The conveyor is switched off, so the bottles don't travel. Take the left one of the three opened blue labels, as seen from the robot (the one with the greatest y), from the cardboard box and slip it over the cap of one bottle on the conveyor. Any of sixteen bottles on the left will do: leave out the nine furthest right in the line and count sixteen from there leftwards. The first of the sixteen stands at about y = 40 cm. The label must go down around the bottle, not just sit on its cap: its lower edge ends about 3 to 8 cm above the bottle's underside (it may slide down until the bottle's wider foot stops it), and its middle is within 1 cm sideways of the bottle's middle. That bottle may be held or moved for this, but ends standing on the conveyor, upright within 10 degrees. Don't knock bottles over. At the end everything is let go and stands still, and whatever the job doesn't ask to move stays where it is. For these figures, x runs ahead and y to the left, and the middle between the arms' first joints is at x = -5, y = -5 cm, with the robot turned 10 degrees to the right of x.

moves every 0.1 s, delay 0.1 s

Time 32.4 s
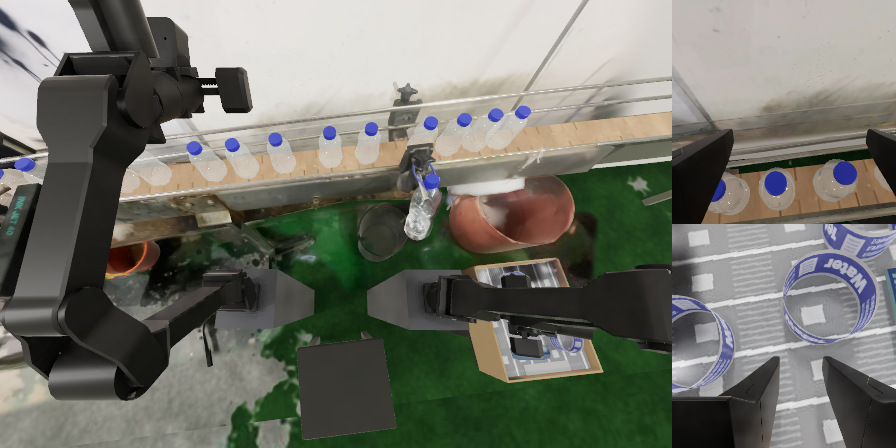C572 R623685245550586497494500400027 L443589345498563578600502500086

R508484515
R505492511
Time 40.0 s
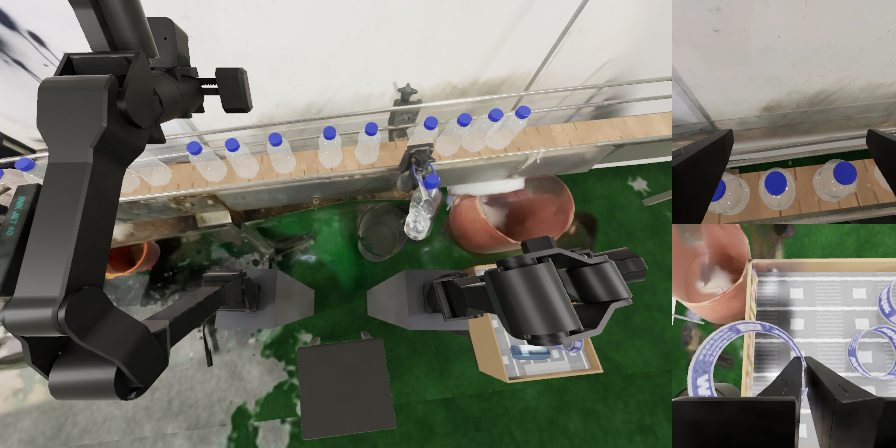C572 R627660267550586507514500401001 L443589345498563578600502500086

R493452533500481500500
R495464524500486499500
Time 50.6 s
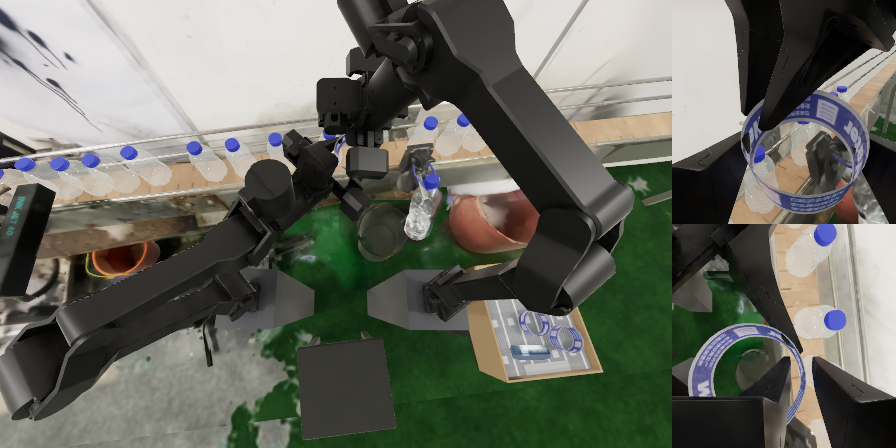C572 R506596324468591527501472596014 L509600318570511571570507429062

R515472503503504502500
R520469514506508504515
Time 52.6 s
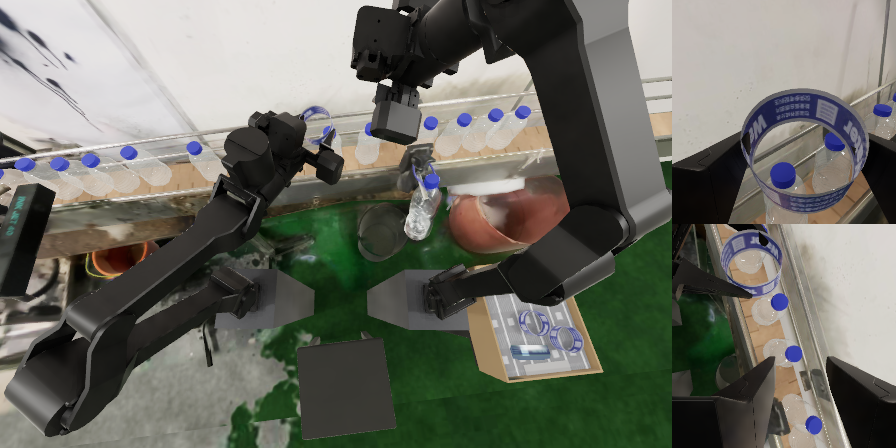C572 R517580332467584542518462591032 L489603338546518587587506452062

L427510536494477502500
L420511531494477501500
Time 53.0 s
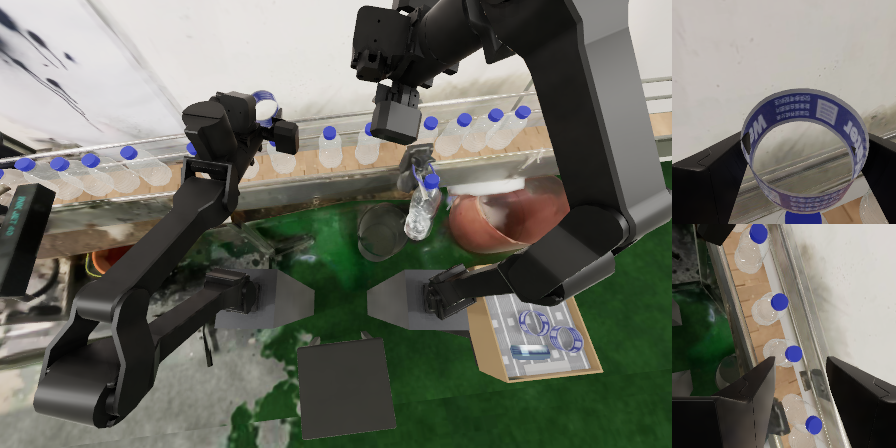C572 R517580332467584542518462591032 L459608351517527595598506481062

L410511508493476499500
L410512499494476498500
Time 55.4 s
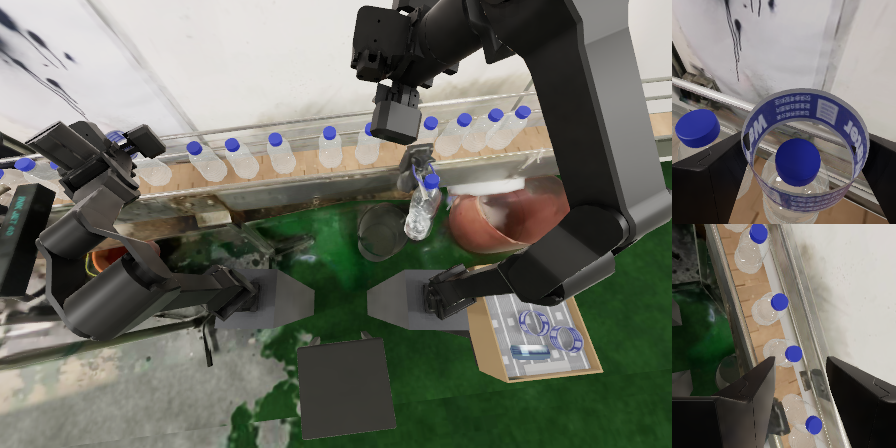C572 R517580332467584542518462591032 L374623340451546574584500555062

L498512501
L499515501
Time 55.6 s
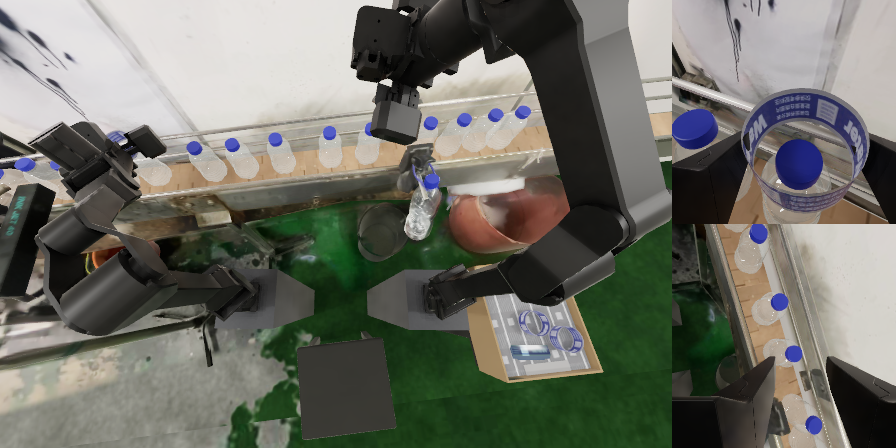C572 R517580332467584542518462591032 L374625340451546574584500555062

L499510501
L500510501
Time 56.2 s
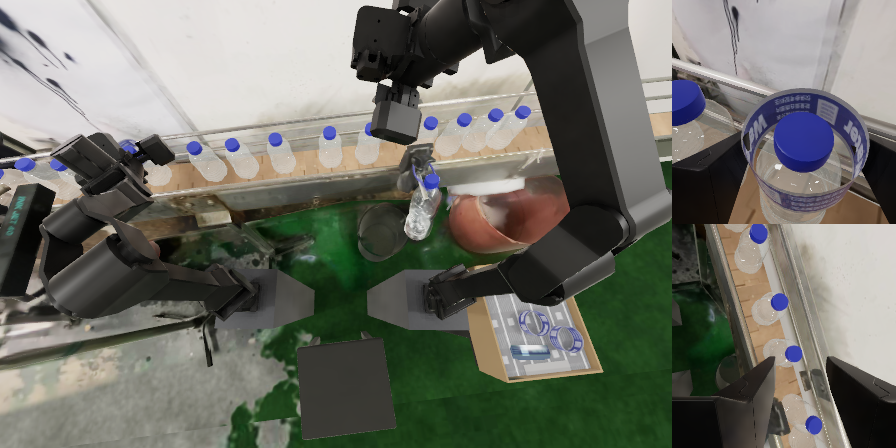C572 R517580332467584542518462591032 L374632340451546574584500555062

L500511500
L500511500
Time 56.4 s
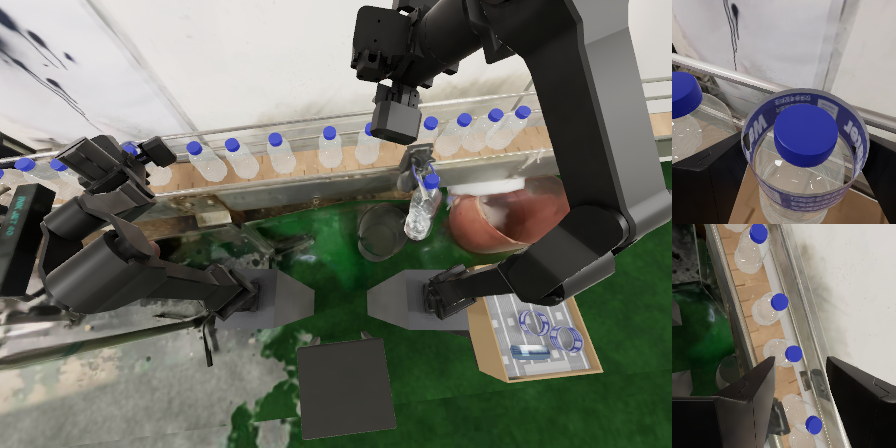C572 R517580332467584542518462591032 L374634340451546574584500555062

L500510500
L500508501
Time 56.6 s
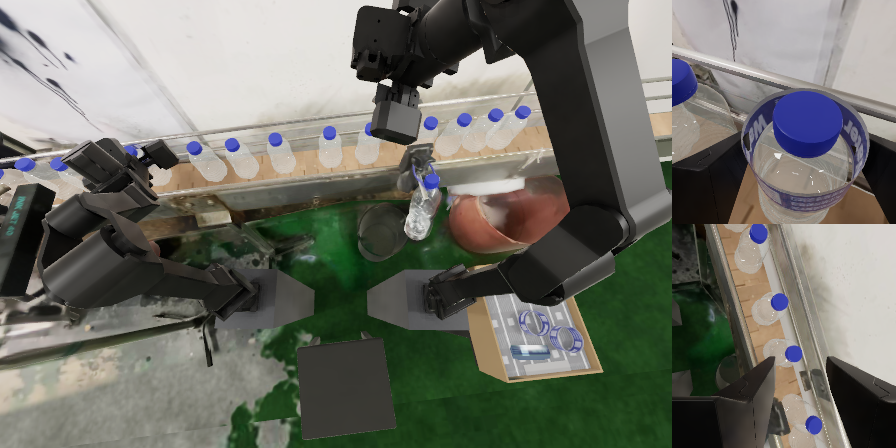C572 R517580332467584542518462591032 L374637340451546574584500555062

L500508500
L500508500
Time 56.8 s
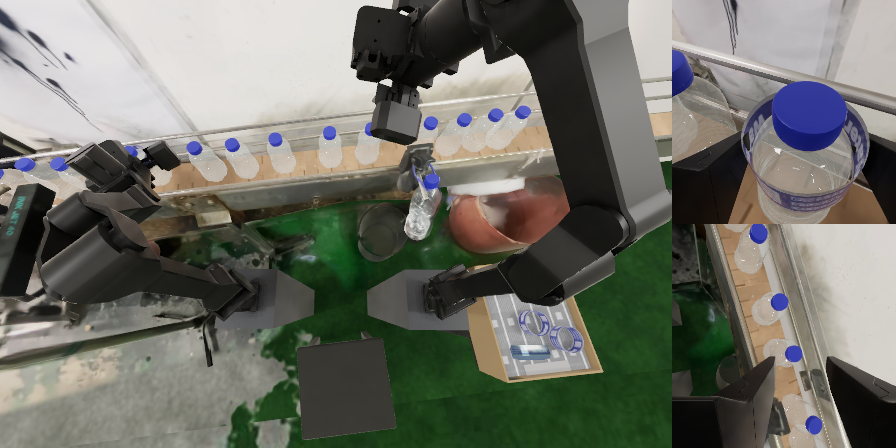C572 R517580332467584542518462591032 L374638340451546574584500555062

L500508500
L500506500
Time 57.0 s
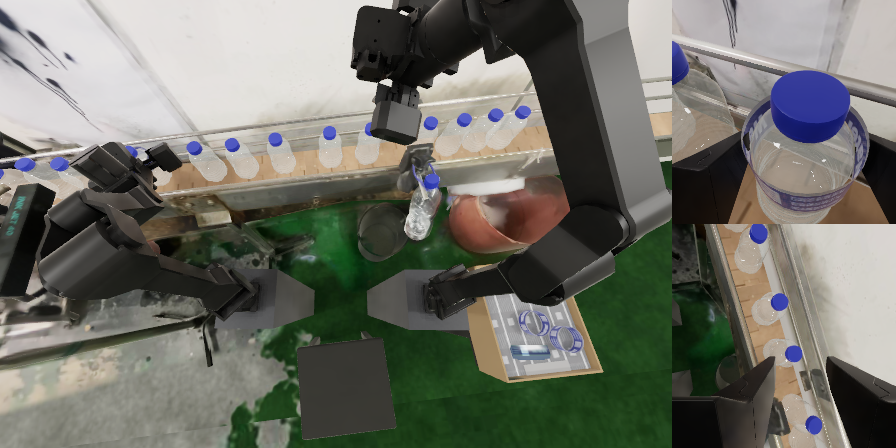C572 R517580332467584542518462591032 L374640341451546574584500555062

L500505500
L500505500
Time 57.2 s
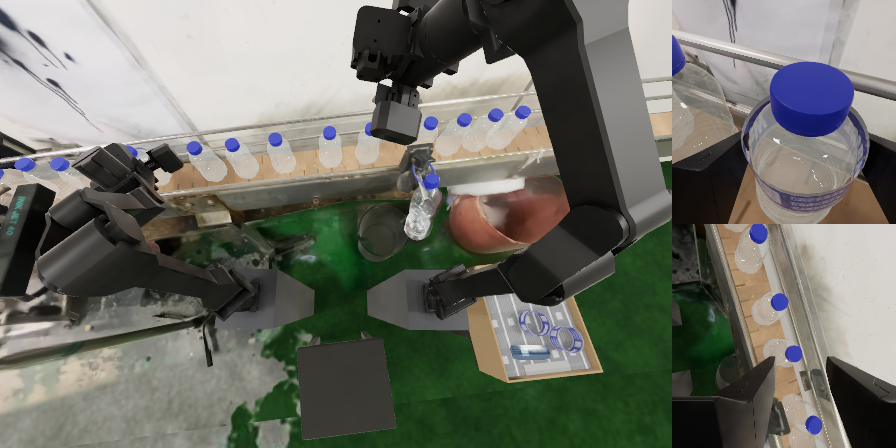C572 R517580332467584542518462591032 L374641341451546574584500555062

L500505500
L500506500
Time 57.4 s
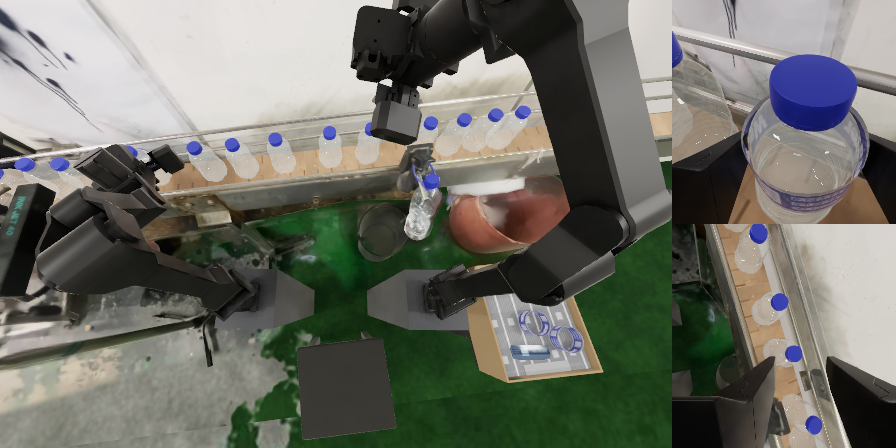C572 R517580332467584542518462591032 L374642341451546574584500555062

L500505500
L500505500
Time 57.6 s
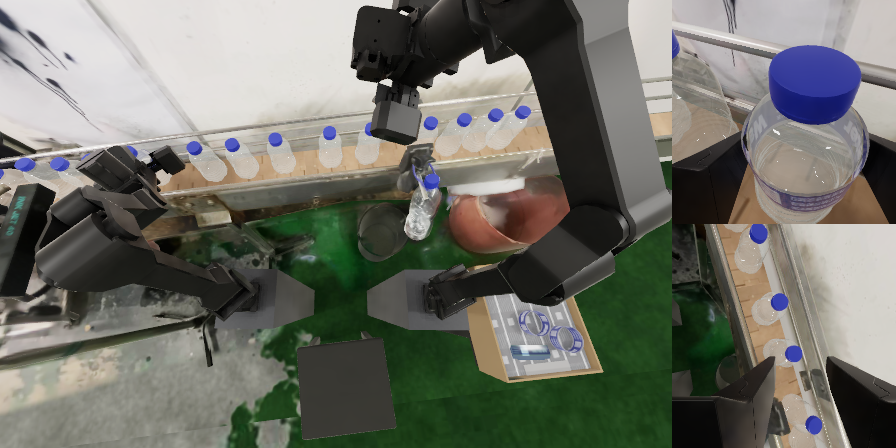C572 R517580332467584542518462591032 L374643341451546574584500555062

L500505500
L500505500
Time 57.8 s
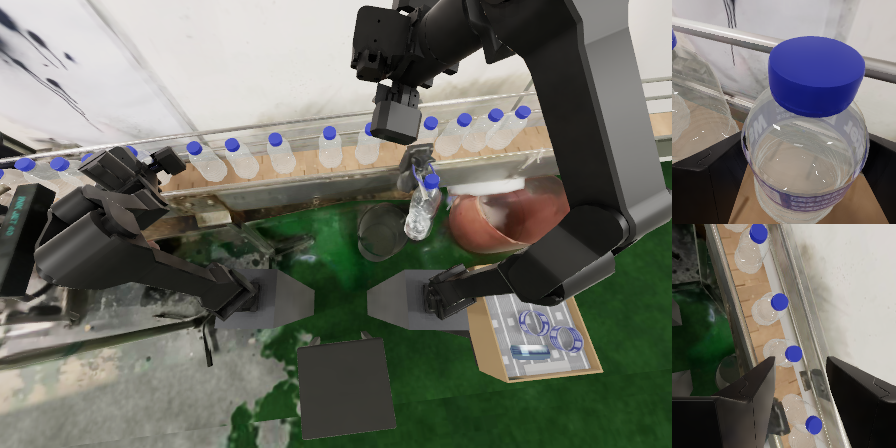C572 R517580332467584542518462591032 L374644341451546574584500555062

L500505500
L500505500
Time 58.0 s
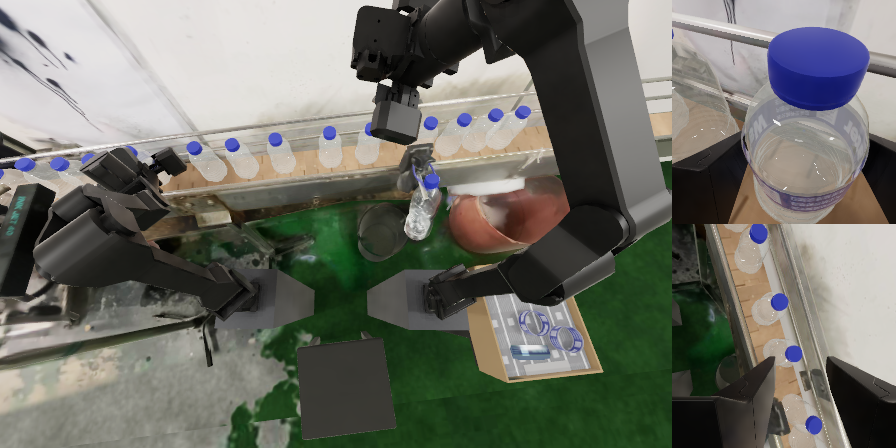C572 R517580332467584542518462591032 L374644341451546574584500555062

L500505500
L500503500
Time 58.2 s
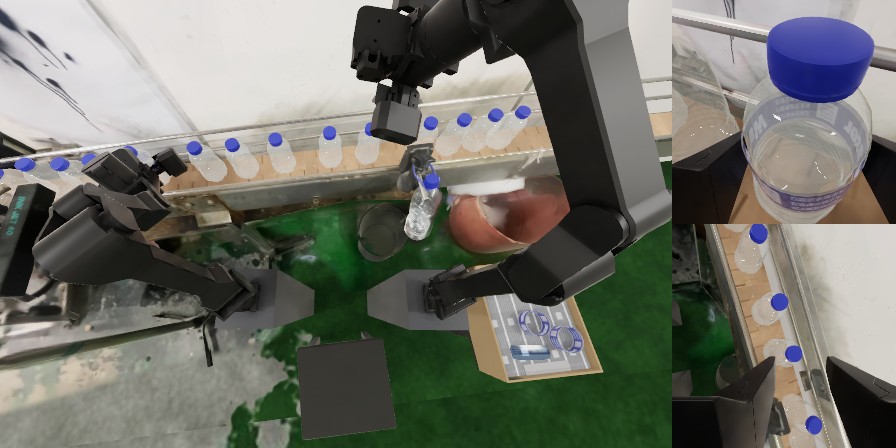C572 R517580332467584542518462591032 L374645341451546574584500555062

hold
hold
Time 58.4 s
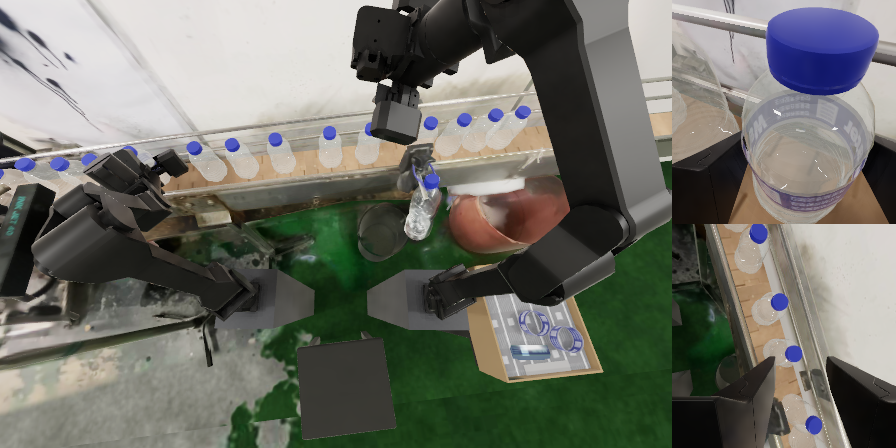C572 R517580332467584542518462591032 L374646341451546574584500555062

hold
hold
L500501500499500500514
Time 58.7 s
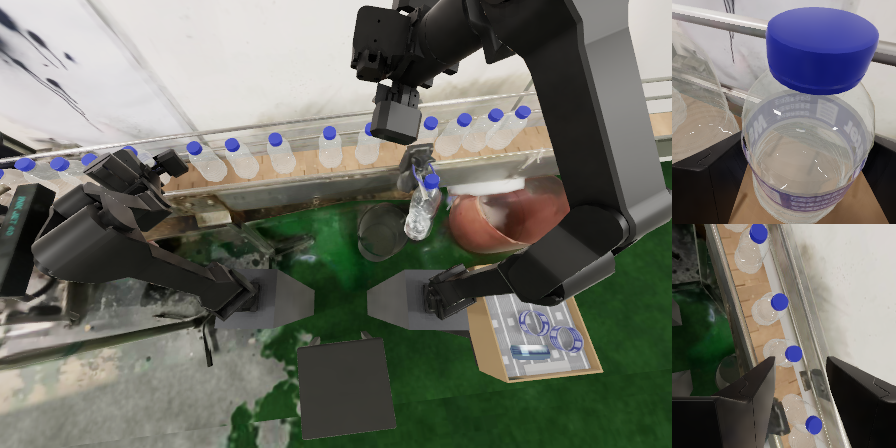C572 R517580332467584542518462591032 L374646341451546574584500555062

L500500500500500500510
hold
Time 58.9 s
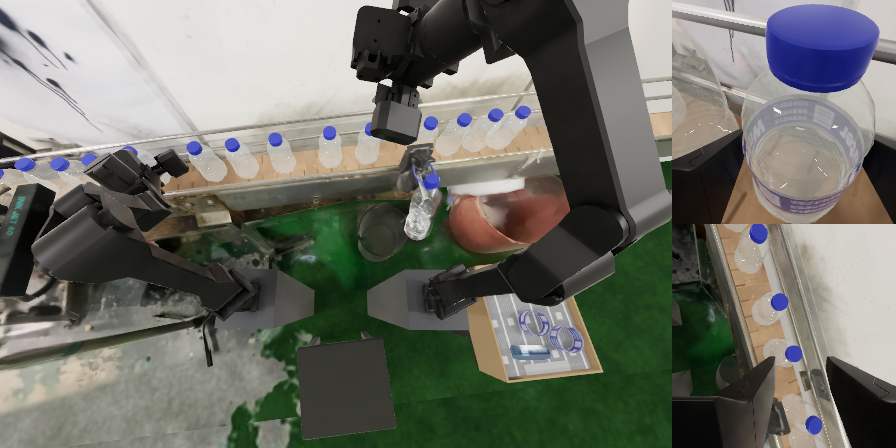C572 R517580332467584542518462591032 L374646340451546574584500555072

hold
hold
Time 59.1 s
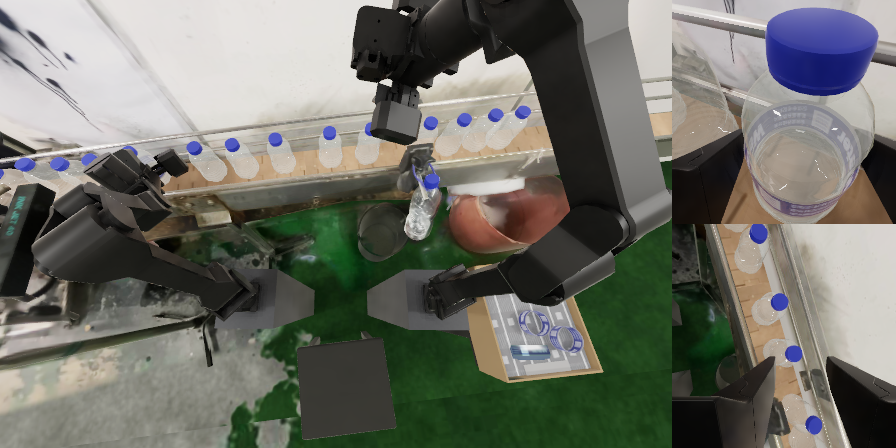C572 R517580332467584542518462591032 L374646341451546574584500555071

hold
hold
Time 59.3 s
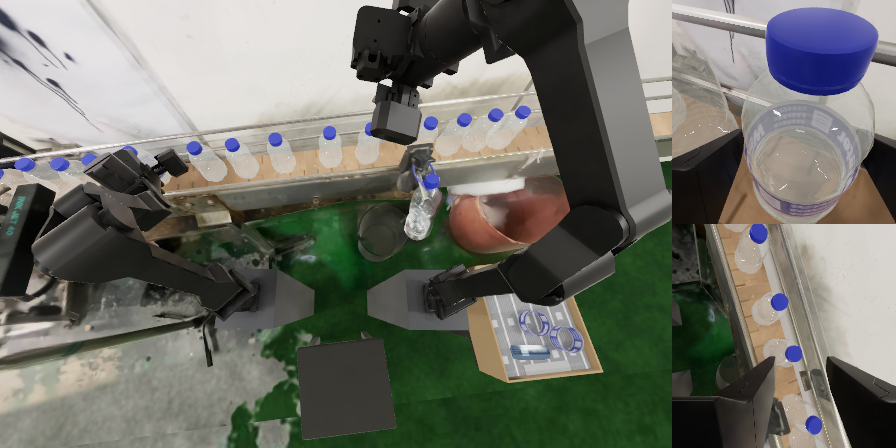C572 R517580332467584542518462591032 L374646341451546574584500555072

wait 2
L502497497
L504494494
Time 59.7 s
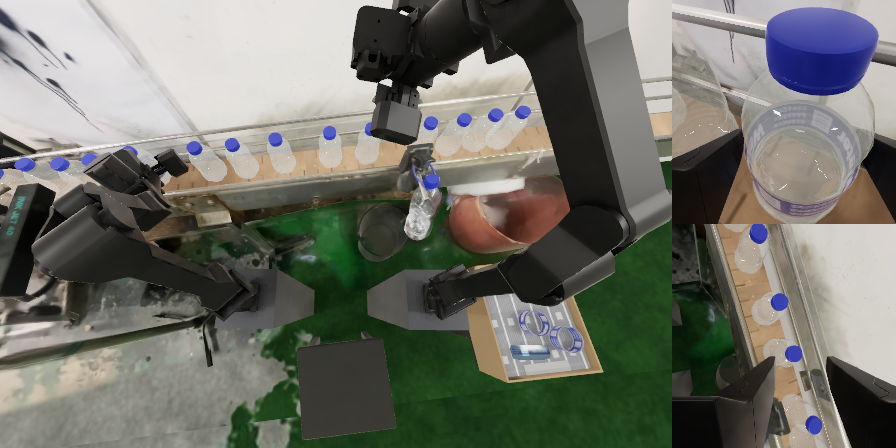C572 R517580332467584542518462591032 L374646340451546574584500555072

L509489487
L512484481
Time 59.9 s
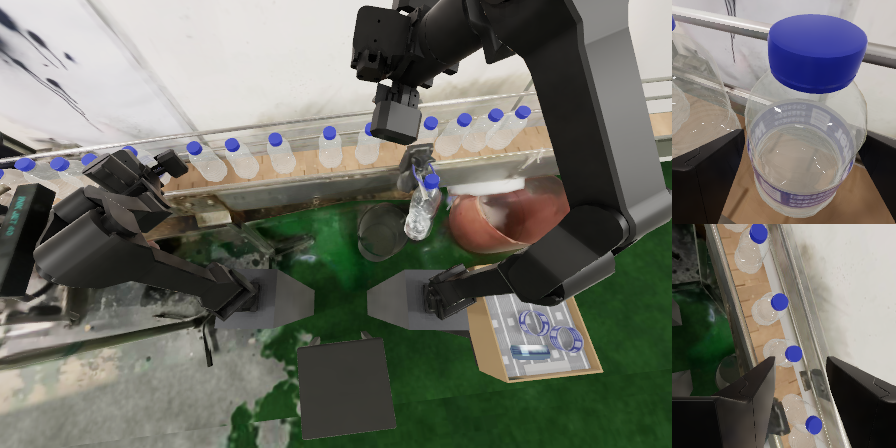C572 R517580332467584542518462591032 L375644339451546574583500555072

L515478477499501500505
L516474476500501500505
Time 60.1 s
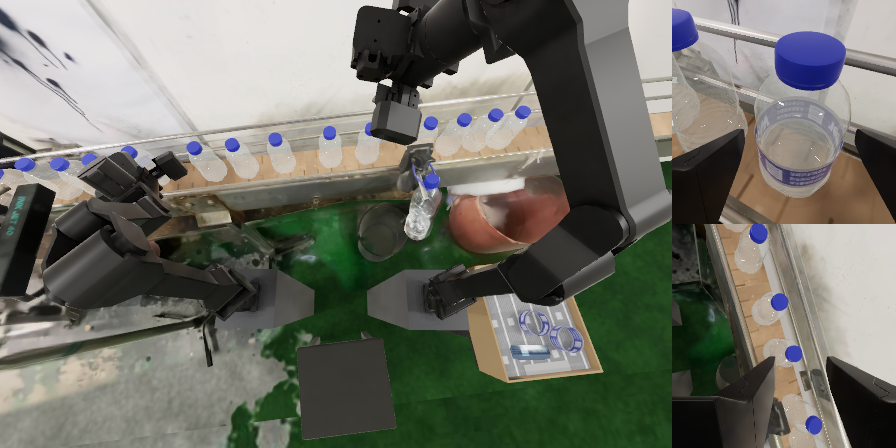C572 R517580332467584542518462591032 L377640335451546574583499555073

L516470477500500500509
L515469477500500500506
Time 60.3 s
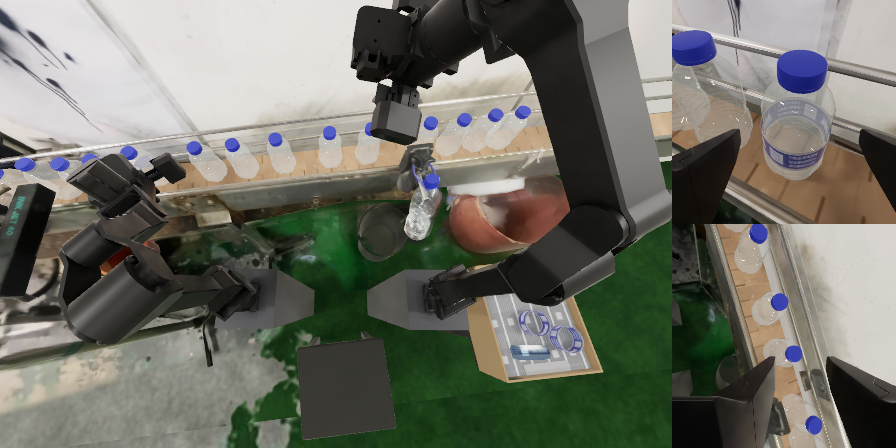C572 R517580332467584542518462591032 L380635330451546574584500555078

L511475483500500500507
L507483489
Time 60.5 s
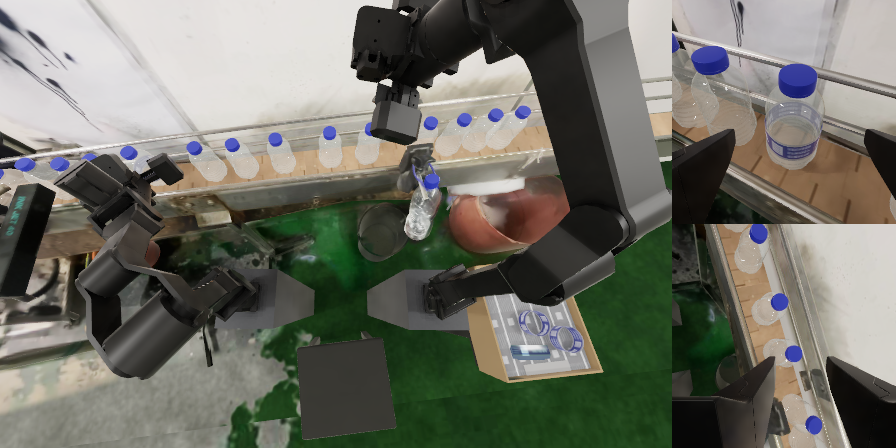C572 R517580332467584542518462591032 L383629326451546574583499555084

L504492496
L501497498
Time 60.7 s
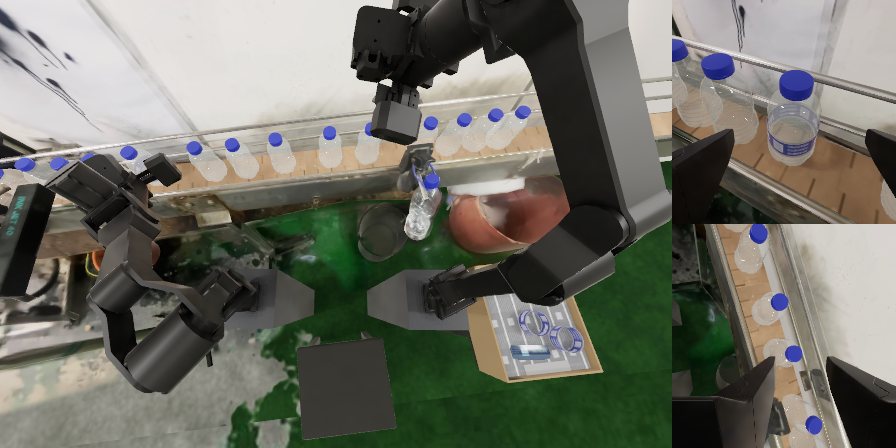C572 R517580332467584542518462591032 L384626324451546574583499555085

hold
hold
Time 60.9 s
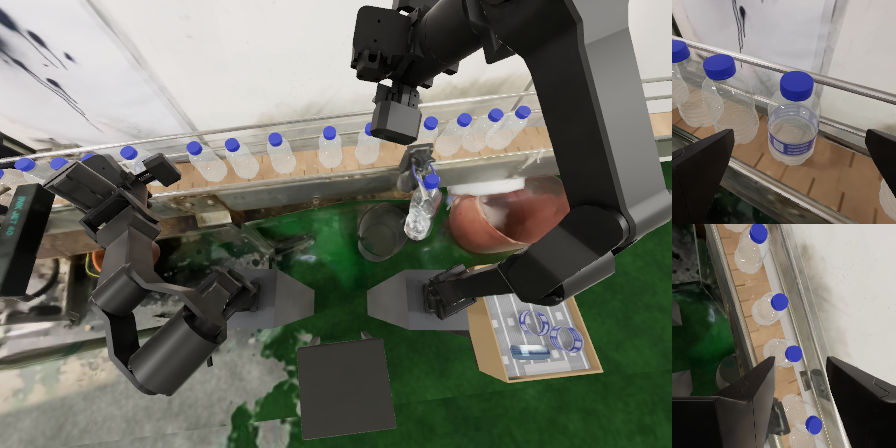C572 R517580332467584542518462591032 L384626324451546574583499555085

hold
hold
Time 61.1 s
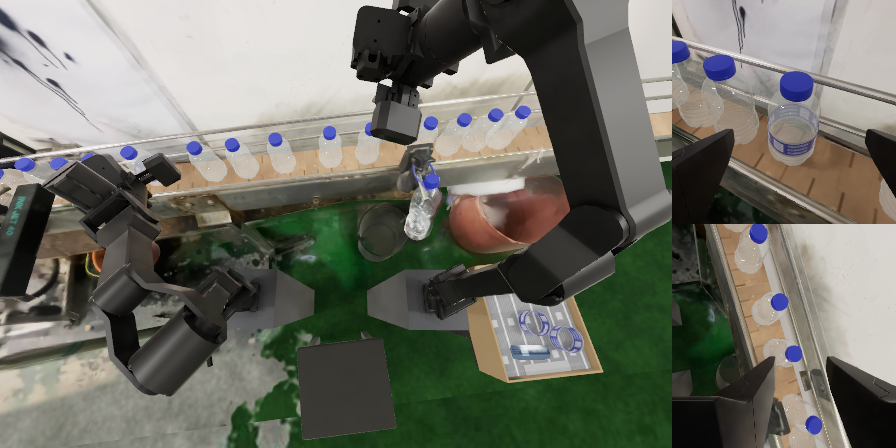C572 R517580332467584542518462591032 L384626324451546574583499555085

hold
hold
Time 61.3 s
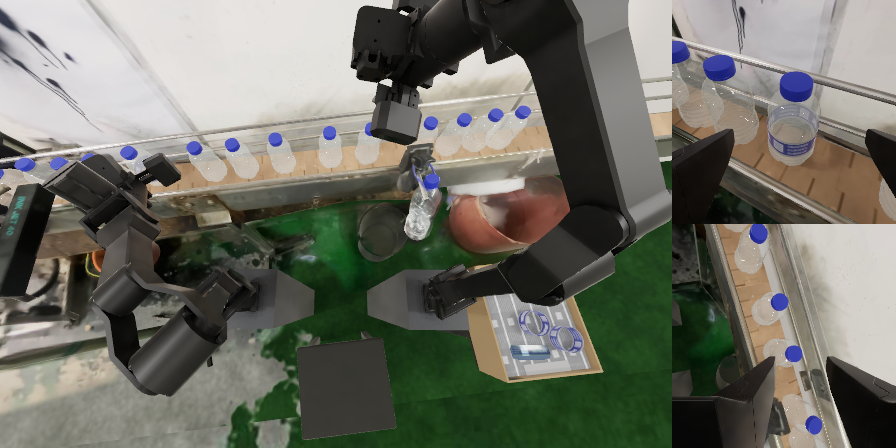C572 R517580332467584542518462591032 L384626324451546574583499555085

hold
hold
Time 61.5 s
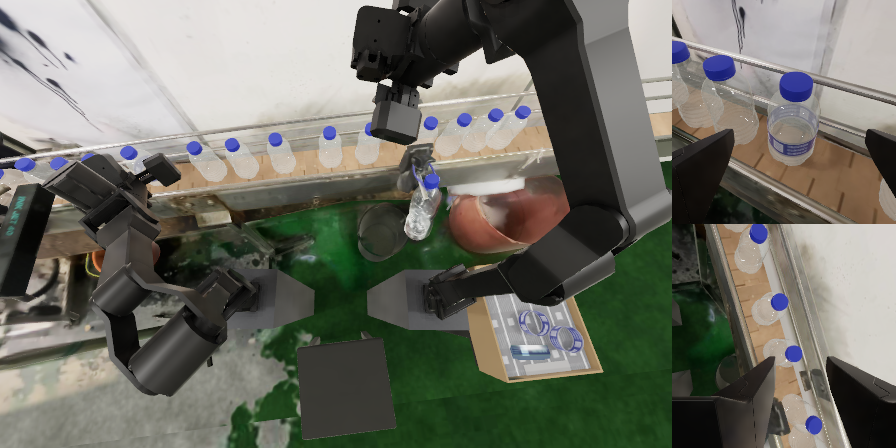C572 R517580332467584542518462591032 L384626324451546574583499555085

hold
hold
